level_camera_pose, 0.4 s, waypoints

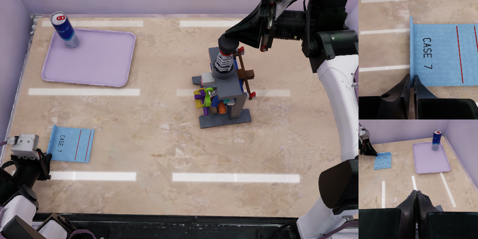R 102 555 429, -98 10 20, 20 0 98, 0. L -415 881 240, 6 49 87, 100 1 -8, 3. Camera 907, -2 93 37, 100 2 0
R526639357402510520520500598000 L396720310506549587600501492003

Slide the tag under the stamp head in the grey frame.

R526639357402510519520500598000 L396717311507549587600501492000
